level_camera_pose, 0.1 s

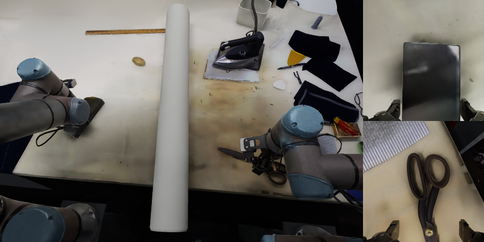R 248 713 184, 0 100 0, -54 0 -84, 87. L -463 755 386, 0 100 0, -89 0 45, 88. Camera 773, -4 90 42, 100 5 0
R562678296500600500446500416087 L384689346500600500411500545088

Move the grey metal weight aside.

R562678296500600500446500416088 L384691346500600500411500546048
